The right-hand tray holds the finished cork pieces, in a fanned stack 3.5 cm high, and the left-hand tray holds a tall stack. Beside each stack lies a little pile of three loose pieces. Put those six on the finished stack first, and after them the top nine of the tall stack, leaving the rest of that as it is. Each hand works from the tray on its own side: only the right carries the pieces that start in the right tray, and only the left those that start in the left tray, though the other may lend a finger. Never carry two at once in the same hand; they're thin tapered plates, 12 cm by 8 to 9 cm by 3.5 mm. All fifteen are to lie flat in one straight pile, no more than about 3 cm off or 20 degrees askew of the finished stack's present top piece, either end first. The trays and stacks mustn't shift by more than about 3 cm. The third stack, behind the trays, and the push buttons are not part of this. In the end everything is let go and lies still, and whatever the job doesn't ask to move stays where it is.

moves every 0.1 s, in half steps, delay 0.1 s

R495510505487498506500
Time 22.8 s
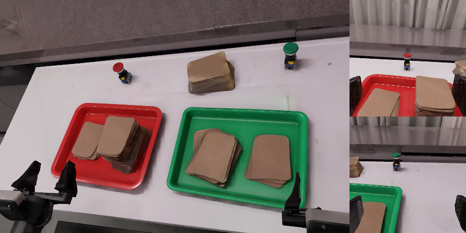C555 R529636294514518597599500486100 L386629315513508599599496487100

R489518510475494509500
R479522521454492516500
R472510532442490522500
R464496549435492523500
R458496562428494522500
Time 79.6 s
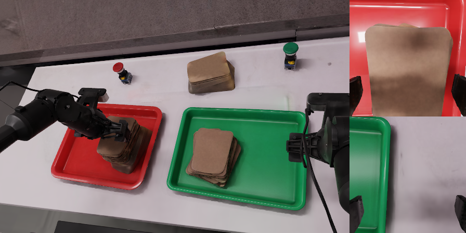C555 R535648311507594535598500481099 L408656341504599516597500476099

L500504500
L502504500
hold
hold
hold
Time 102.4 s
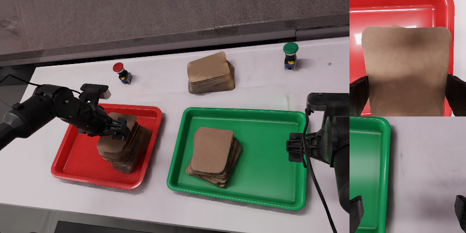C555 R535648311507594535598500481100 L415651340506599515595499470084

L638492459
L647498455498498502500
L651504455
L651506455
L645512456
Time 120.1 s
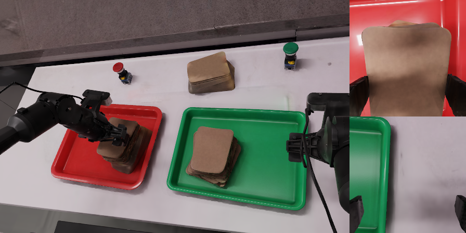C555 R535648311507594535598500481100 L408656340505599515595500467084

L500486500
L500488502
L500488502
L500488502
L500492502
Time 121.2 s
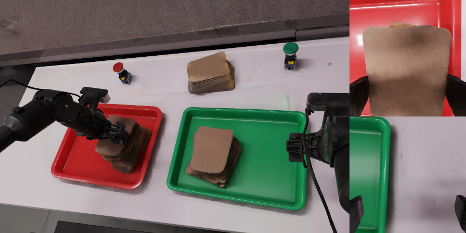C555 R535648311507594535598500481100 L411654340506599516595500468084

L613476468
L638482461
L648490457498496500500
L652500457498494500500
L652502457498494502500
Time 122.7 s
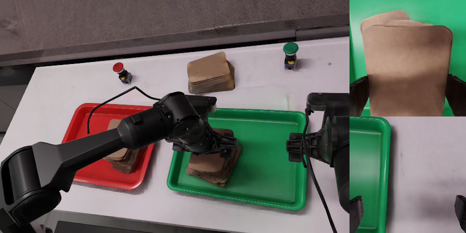C555 R535648311507594535598500481100 L473659323504599515596500473084

L500498500504502499517
L500498500504502499517
L500498498502502502510
L498496498
L498496498
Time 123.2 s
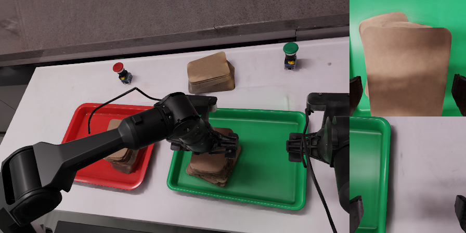C555 R535648311507594535598500481100 L473659324504599515596500474099

L498494500
L498494500
L498496500
L498496500
L500496500
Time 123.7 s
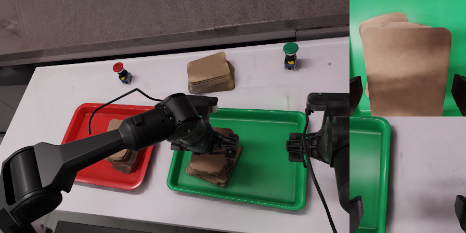C555 R535648311507594535598500481100 L473659324504599516596501473099

L500496500
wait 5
L488480502
L475458506
L428450516500502500500
L388452523
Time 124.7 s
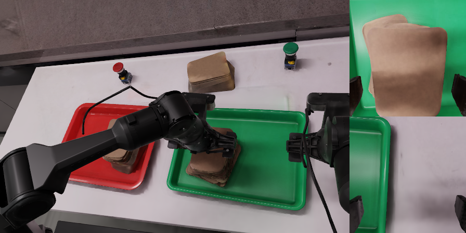C555 R535648311507594535598500481100 L470653324505598517596500471099

L352468537498500502500
L338482540498500500500
L336500541
L338512540498504498500
L348524539
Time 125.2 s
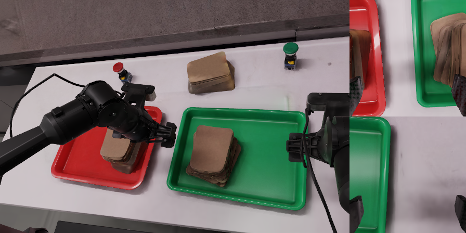C555 R535648311507594535598500481100 L435646331503598518595502470099

L358532538
L384538534
L405544531495502497500
L441546524
L466546519
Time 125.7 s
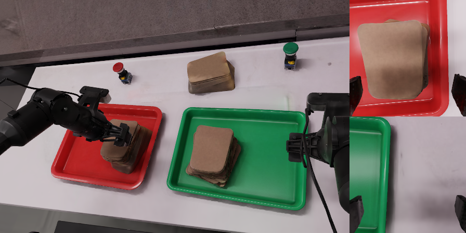C555 R535648311507594535598500481100 L409651337504599517594502467099

L488536514
L499530508495496497500
L503526506495496497500
L503526504494496497500
L505524503494496497500
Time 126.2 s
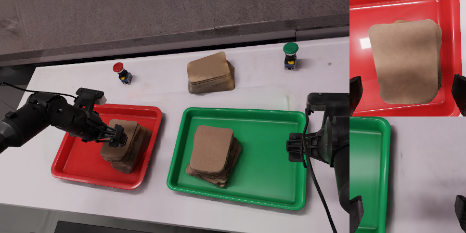C555 R535648311507594535598500481100 L407652338505598518594502465099

L505524503494494497500
L505518503496496499500
L503512504
L500506502
hold
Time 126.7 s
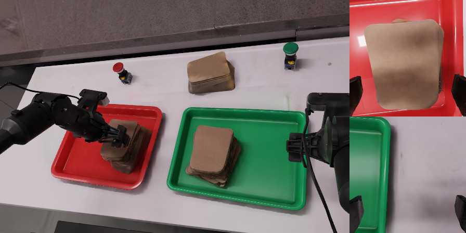C555 R535648311507594535598500481100 L408655339505599516594500466099

hold
hold
L501510504500492500500
L501520510500486500500
L502526512500486500500
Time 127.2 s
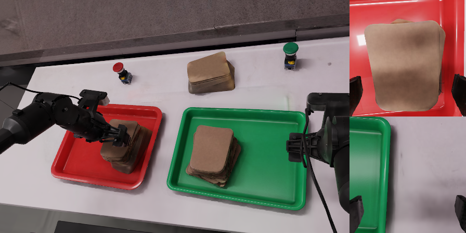C555 R535648311507594535598500481100 L408656339505599516596499471099

L502526512500488500500
L499518508
L498512502
L498506500
L498504500
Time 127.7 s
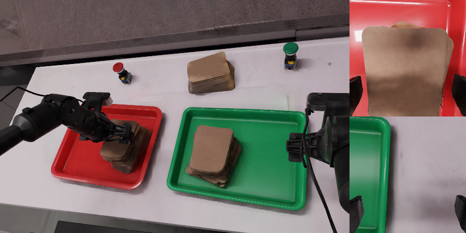C555 R535648311507594535598500481100 L408660341505599516597498477099

hold
L498504500
L498502498
hold
hold
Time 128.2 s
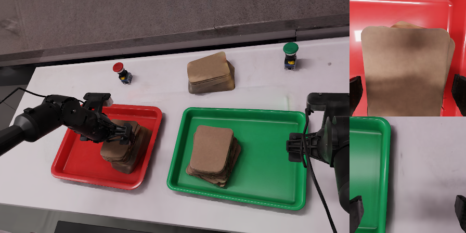C555 R535648311507594535598500481100 L408661341505599515597498478099

hold
hold
hold
L498498500500502502478
L498498500500500500478
L500498500500500500489
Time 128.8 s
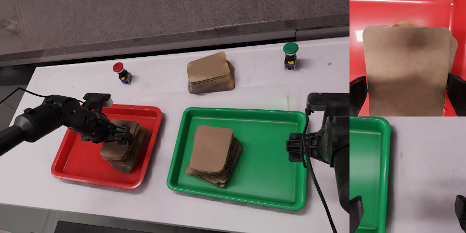C555 R535648311507594535598500481100 L408661341504599516597499477086

L500498500500500500494
L500498500500500500494
L500498500500500500494
L500488500500500500504
L500476500
L500466500
L500462502
L501472504
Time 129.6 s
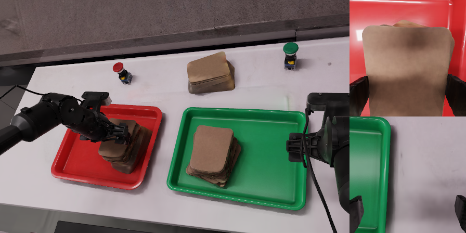C555 R535648311507594535598500481100 L408658341504599515597500477084

L500484502
L500490502
L500492502
L500492502
L502492502
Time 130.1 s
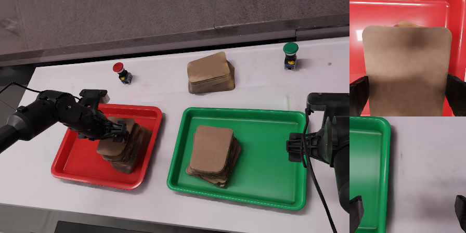C555 R535648311507594535598500481100 L408657341504599515597500477084

L500494502
L500496502
hold
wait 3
L522488495
L543478488
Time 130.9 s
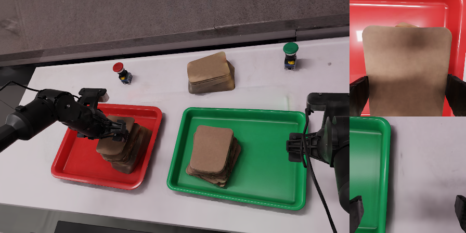C555 R535648311507594535598500481100 L408656341504599515597500477084

L584472476500502500500
L612472466
L636476459500502498500
L647484454
L653494453
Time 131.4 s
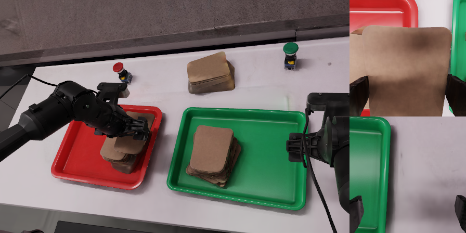C555 R535648311507594535598500481100 L432648335506598517597499474084

L653500453496500501500
L645508454
L639512455
L618520462498500502500
L599526468
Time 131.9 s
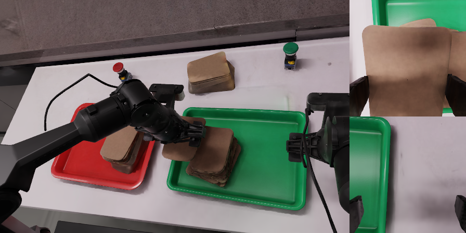C555 R535648311507594535598500481100 L461650327507599516596498473084

L563532477
L539534487
L517524494
L508514499
L506502501
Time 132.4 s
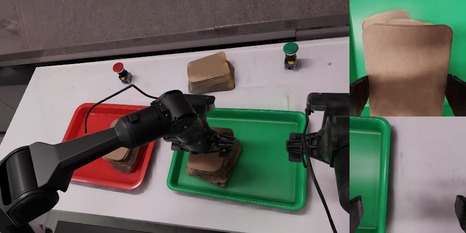C555 R535648311507594535598500481100 L472658323504599514597500474084

L502498502
L502498500504502497517
L500498498504502497517
L500498498504502499510
L500496498
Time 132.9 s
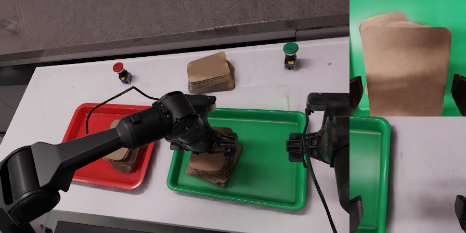C555 R535648311507594535598500481100 L473659323504599515596500474099

L500494498
L500494498
L500494500
L500494500
L500496500
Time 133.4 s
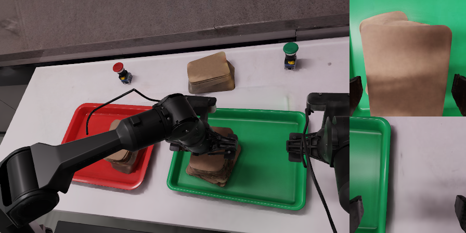C555 R535648311507594535598500481100 L473658323504599516596500473099

hold
hold
hold
L486480504
L473460508
L426452518
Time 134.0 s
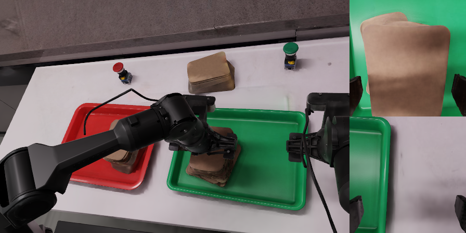C555 R535648311507594535598500481100 L472655323506598517596499472099

L385454528
L348472537497496505500
L336486541496496503500
L334502541496496503500
L336514543
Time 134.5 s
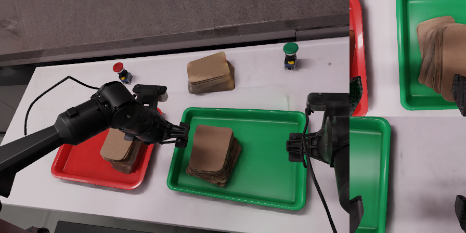C555 R535648311507594535598500481100 L442647330504598518597501474099

L346524541
L354532540496498501500
L382540534
L403544529
L439546523
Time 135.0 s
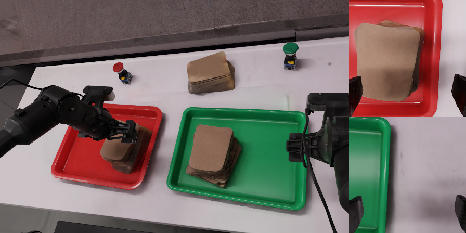C555 R535648311507594535598500481100 L412651337503598517597502476099

L464546519
L487534512
L499528506
L500524502494496499500
L502524502494496499500
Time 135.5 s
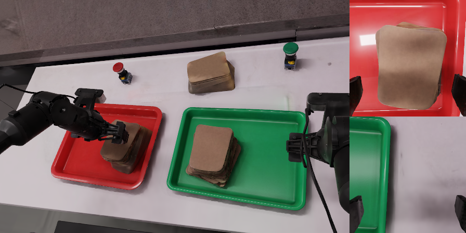C555 R535648311507594535598500481100 L407653339503598519597502474099

L502524502494496497500
L502522502494496497500
L500518502494498499500
L500512500
L500506500
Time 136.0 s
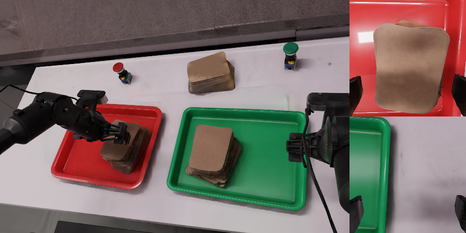C555 R535648311507594535598500481100 L407656339504599516597500475099

hold
hold
hold
L502508502500508500500
L504520501500518500500
L504526501500520500500
